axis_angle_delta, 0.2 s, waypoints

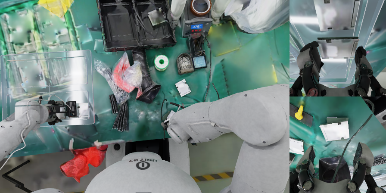R 202 -127 79, -1 1 -100, -71 70 1, 88. L 239 423 52, 0 0 -100, -100 -5 0, 71. Camera 287 -13 977, 3 2 -100, -1 -100 -2

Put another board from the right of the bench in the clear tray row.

right position: 0.1 -0.2 -0.9; rotation: -0.08 -0.07 0.99 6.6; gripper: 8.9
left position: 0.0 0.0 0.0; gripper: 3.1
